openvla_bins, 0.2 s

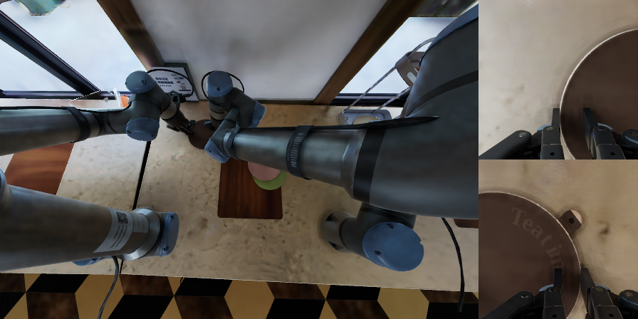R -97 -133 696, -13 28 95, 99 5 12, 20. L -248 -134 697, 14 29 95, 99 -2 -13, 23. Camera 645, -1 -28 -96

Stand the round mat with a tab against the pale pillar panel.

127 127 125 128 127 128 58 129 127 126 128 130 127 66
